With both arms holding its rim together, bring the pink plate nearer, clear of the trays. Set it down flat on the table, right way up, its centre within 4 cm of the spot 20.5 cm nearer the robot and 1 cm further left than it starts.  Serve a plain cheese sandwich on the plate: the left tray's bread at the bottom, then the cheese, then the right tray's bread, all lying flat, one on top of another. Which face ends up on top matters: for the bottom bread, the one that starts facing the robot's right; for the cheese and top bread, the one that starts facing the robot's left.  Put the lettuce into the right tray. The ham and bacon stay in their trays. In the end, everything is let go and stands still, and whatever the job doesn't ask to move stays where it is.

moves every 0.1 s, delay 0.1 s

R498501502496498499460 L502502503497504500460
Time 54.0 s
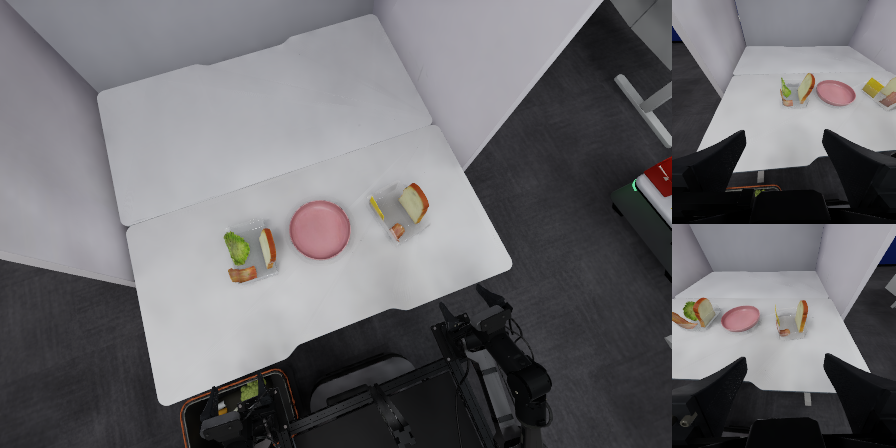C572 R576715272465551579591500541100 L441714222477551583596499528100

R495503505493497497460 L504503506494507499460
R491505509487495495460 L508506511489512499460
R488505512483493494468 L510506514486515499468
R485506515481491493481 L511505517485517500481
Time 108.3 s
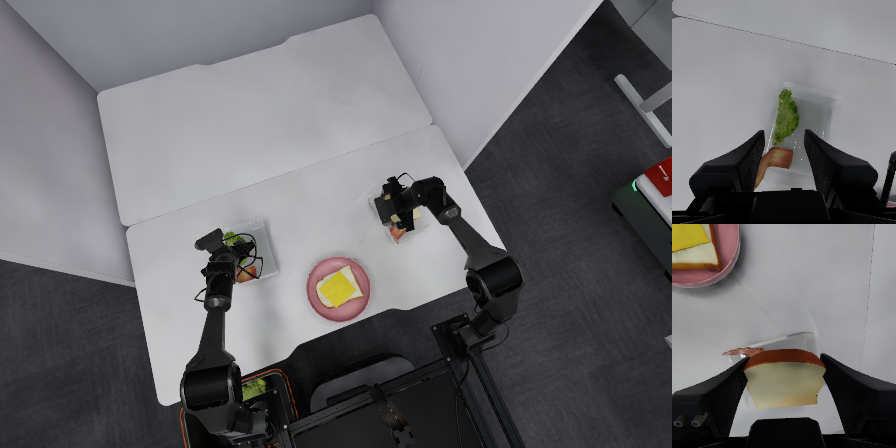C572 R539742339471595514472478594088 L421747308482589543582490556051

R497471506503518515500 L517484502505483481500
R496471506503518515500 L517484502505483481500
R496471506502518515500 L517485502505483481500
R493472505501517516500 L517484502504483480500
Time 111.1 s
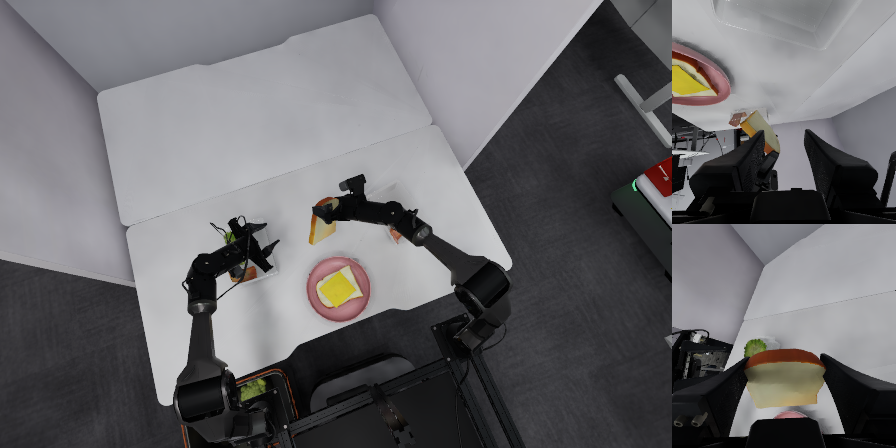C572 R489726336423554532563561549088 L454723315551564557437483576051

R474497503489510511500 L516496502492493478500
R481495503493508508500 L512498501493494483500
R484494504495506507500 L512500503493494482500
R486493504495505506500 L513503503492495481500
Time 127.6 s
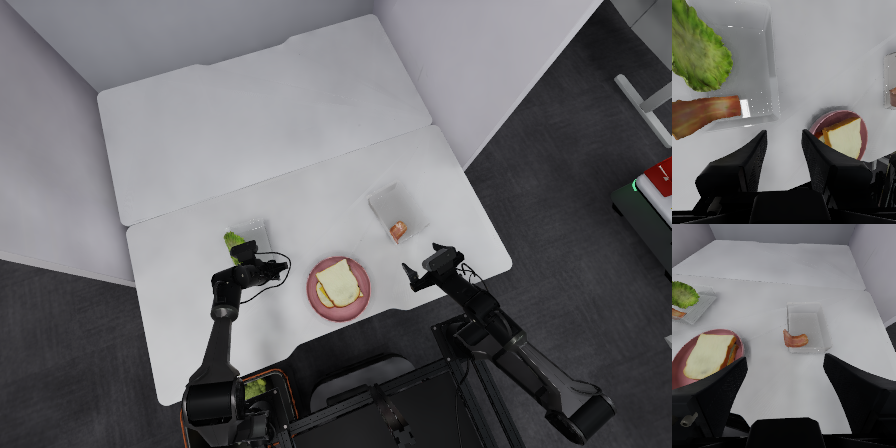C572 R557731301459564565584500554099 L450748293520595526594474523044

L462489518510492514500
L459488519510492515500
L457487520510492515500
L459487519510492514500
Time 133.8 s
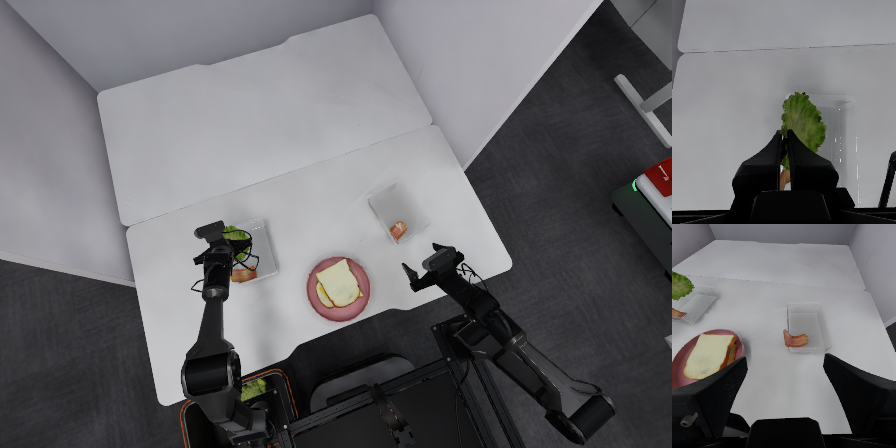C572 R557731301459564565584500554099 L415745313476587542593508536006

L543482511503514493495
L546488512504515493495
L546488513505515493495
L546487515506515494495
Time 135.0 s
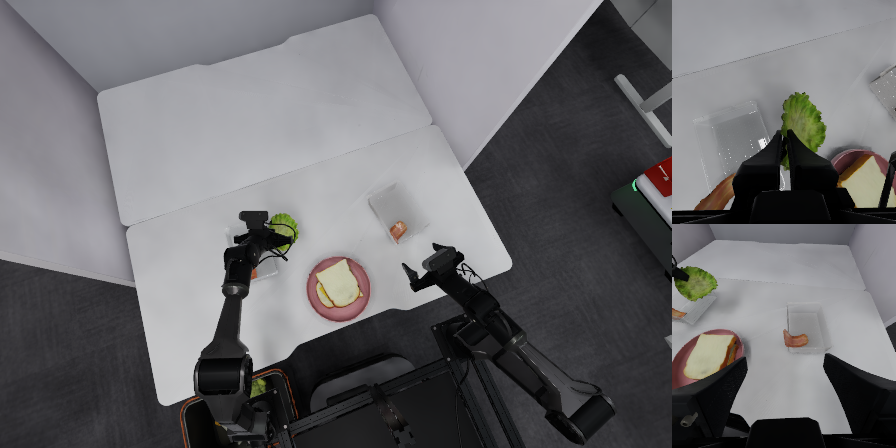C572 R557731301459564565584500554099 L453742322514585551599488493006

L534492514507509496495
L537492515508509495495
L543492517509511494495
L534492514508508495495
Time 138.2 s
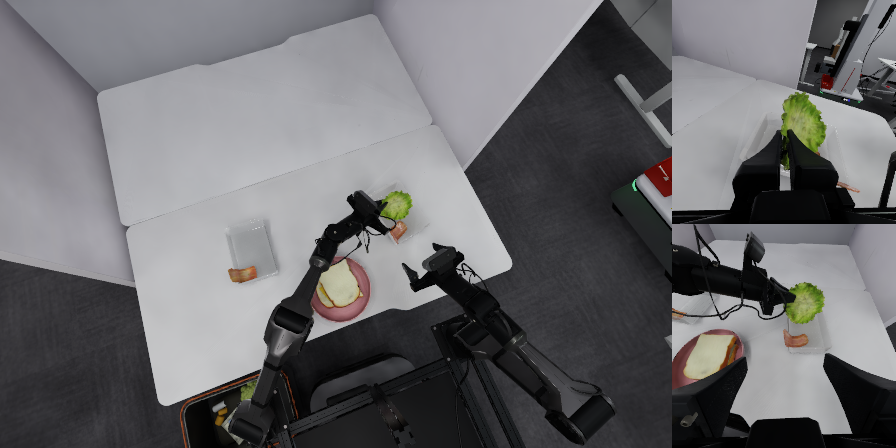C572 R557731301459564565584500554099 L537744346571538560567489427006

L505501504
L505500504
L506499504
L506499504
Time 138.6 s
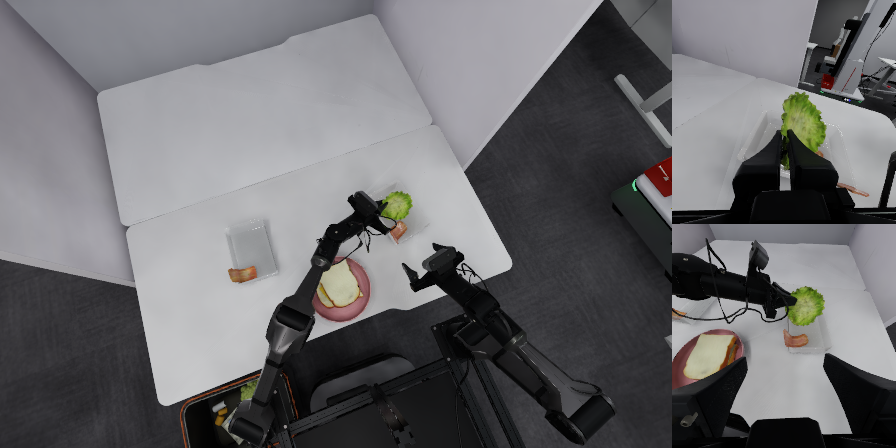C572 R557731301459564565584500554099 L538747347571538560568489427006

L505498503
L503496502
L502494502
L502492502
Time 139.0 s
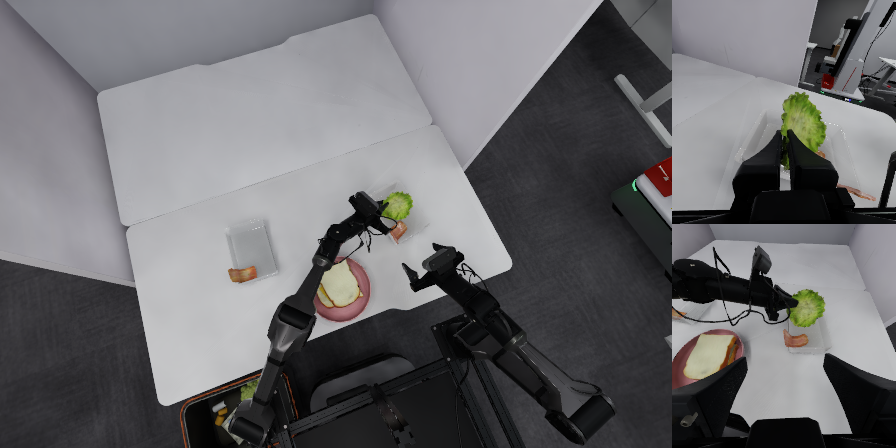C572 R557731301459564565584500554099 L539749347571538560567489427006

L502492501
L502493501
L502493501
L502493501
L502493501
L502493501
L502493501
L502493501
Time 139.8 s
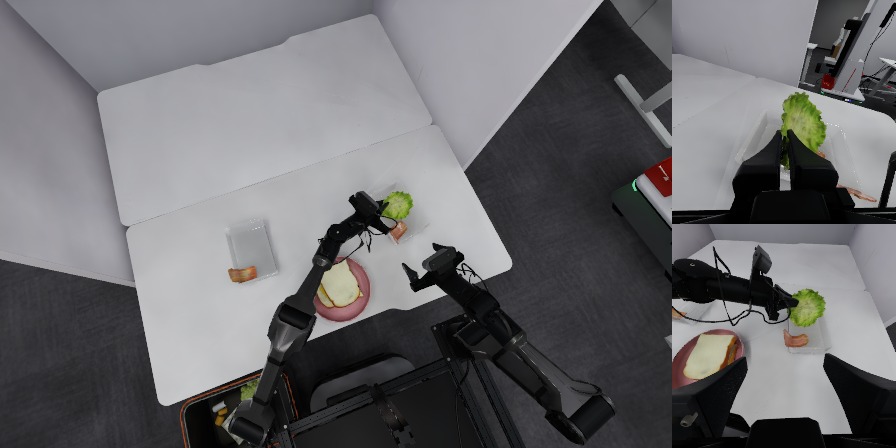C572 R557731301459564565584500554099 L539749348571538560568489427006

L502493501
L502493501
L501493501
L501494501
L501494501
L501494501
L501494501
L501494501
L501495501
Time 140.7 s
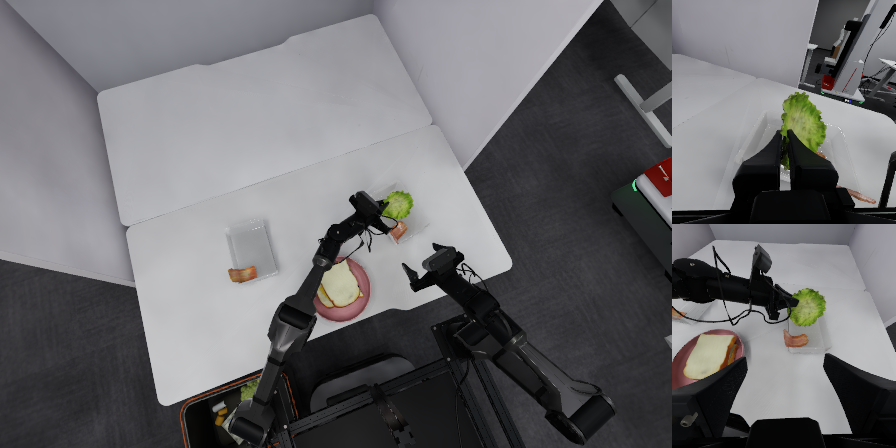C572 R557731301459564565584500554099 L539748348571537560568489428006

L501495500
L501496500
L501497500
L501496500
L501496500
L503504500504502500495
L506511501507504500495
L507519501508505500495
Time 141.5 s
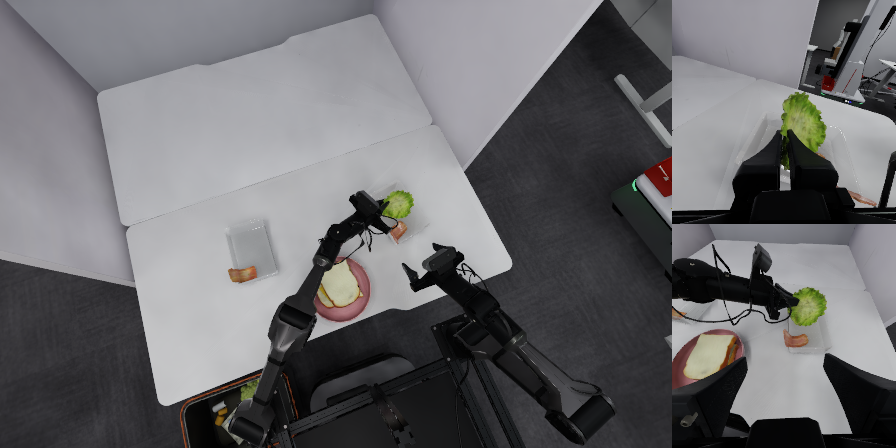C572 R557731301459564565584500554099 L540749348571535561567491426006

L506525501506504500495
L504520500503503500495
L504513499502503499495
L503503498
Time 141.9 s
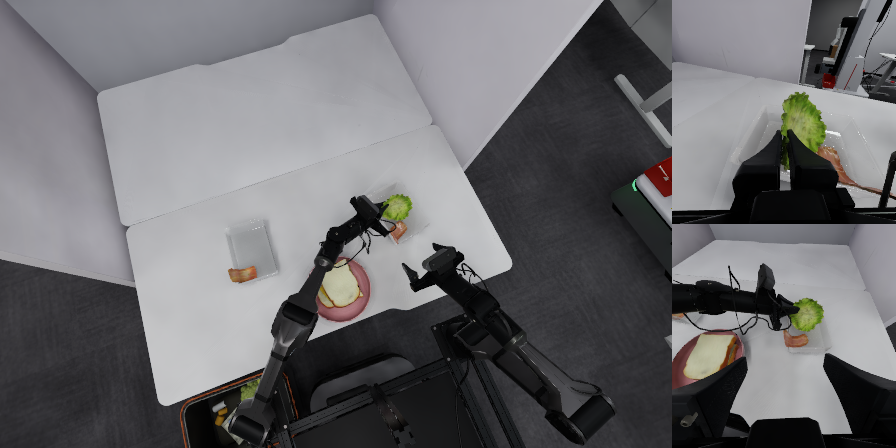C572 R557731301459564565584500554099 L540758349572534561566496425006

L503498498
L503496498500502498523
L502497498500502499523
L502497498500502499516
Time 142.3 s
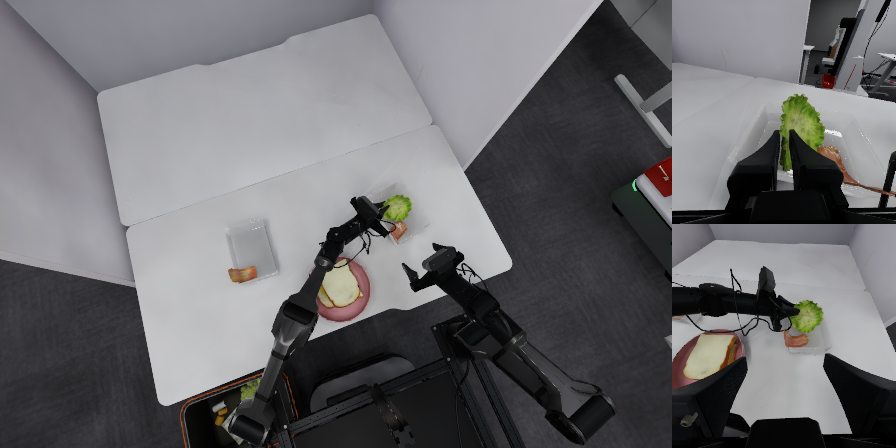C572 R557731301459564565584500554099 L541757349572533561566496425026

L502499497
L502500497
L502500497
L502500497
L494493491497501500500
L487486485494500502500
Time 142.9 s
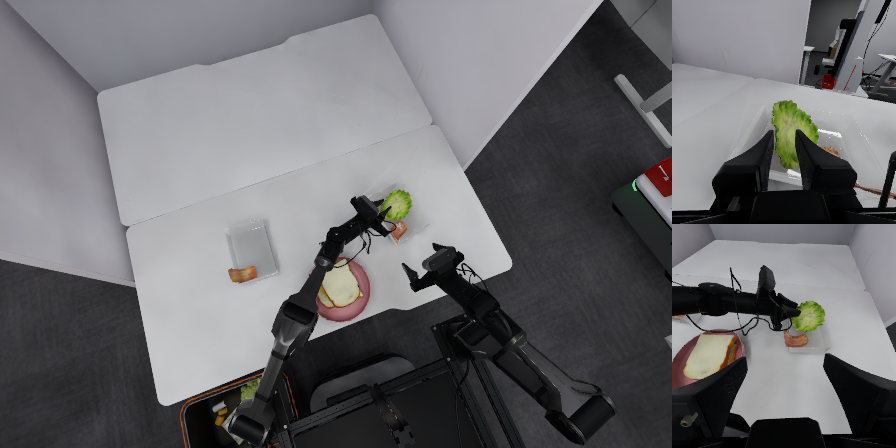C572 R557731301459564565584500554099 L540758349572534561566495425027

L478478478493499502500
L472469476493498502500
L465462474494497502500
L462458472495497501500
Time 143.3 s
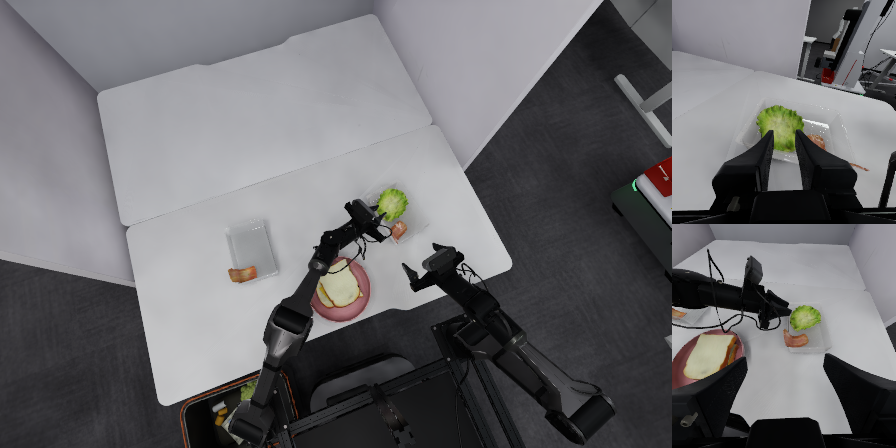C572 R556731301459564565584500554099 L533750341569542559568491427027

L465454473498497500500
L469452474500497499500
L477457479
L482464484502499499500
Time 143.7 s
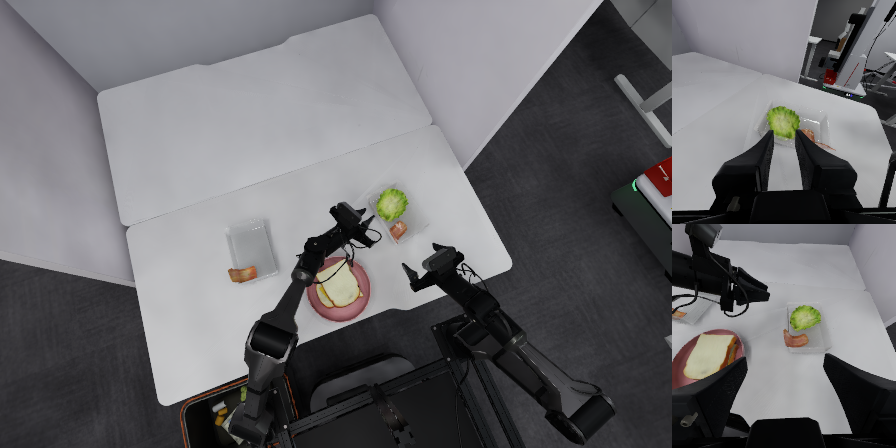C572 R556731301459564565584500554099 L522734333567542561571491430027

L490479490
L495491493
L498499496
L499500497
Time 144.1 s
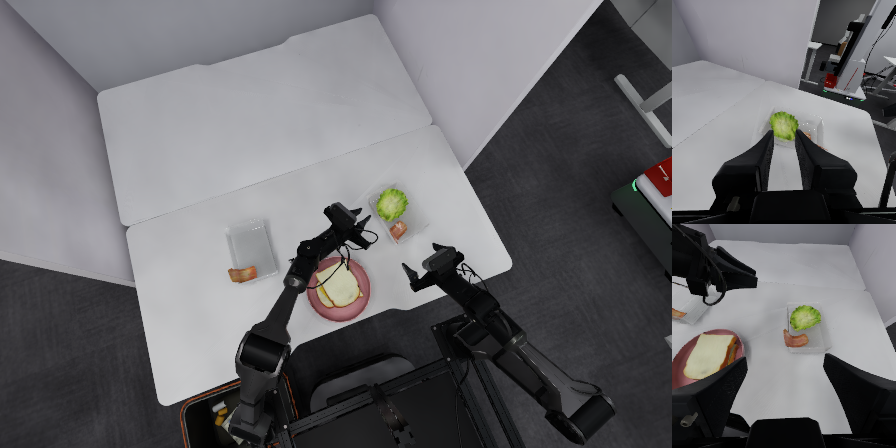C572 R556731301459564565584500554099 L520729331566541563571491430027

L499499497
L499499497
L499499497
L499499497
L499499497
L499499498
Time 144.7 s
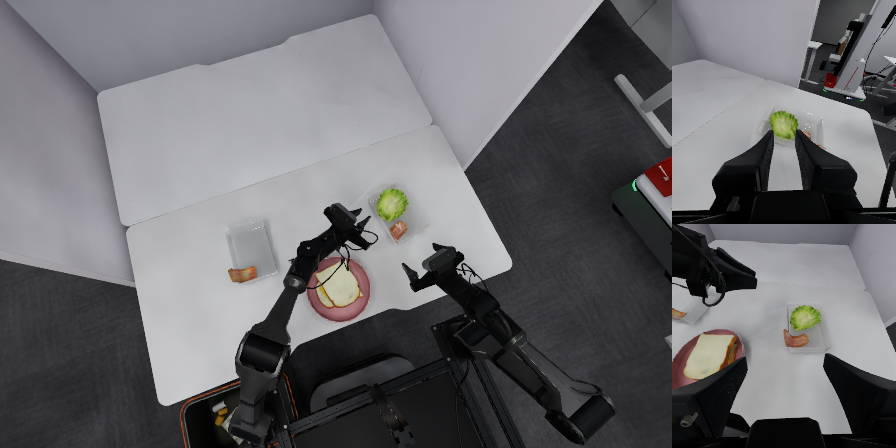C572 R556731301459564565584500554099 L520729331566541562571491430027

L499498498
L499498498
L499498498
L499498498
L499499498
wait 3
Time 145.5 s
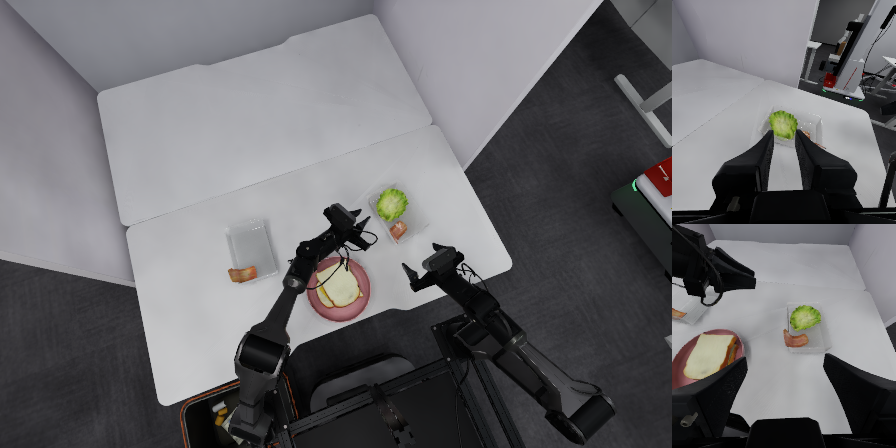C572 R556731301459564565584500554099 L520729330567541562571491430027

hold
hold
hold
hold
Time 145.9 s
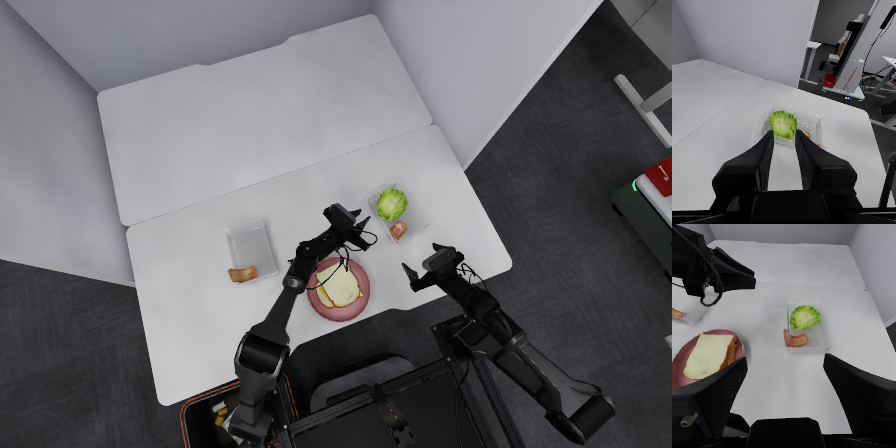C572 R556731301459564565584500554099 L520729330567541562571491430027

hold
hold
hold
hold
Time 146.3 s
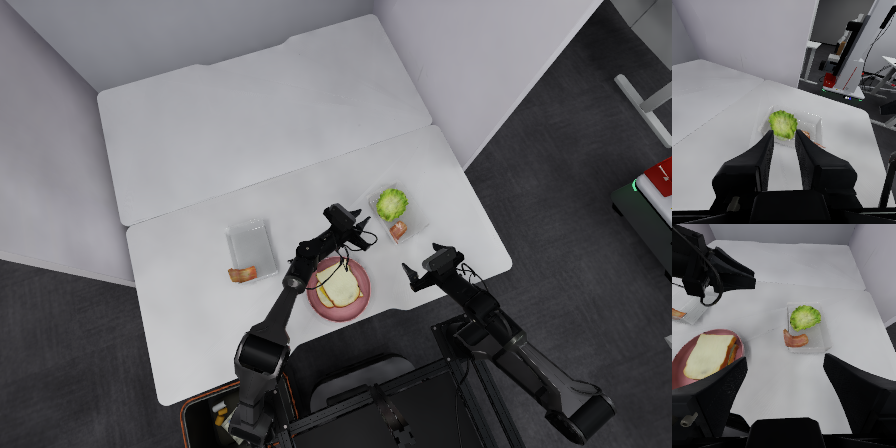C572 R556731301459564565584500554099 L520729330567541562571491430027

hold
hold
hold
hold
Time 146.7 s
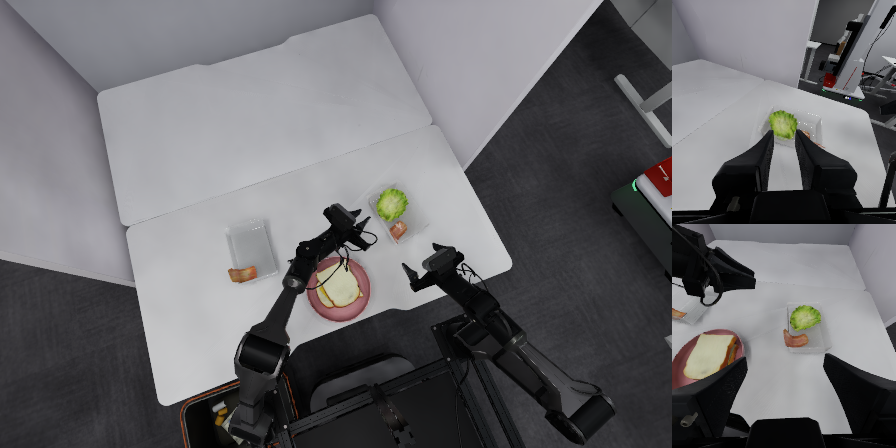C572 R556731301459564565584500554099 L520729330567541562571491430027

done
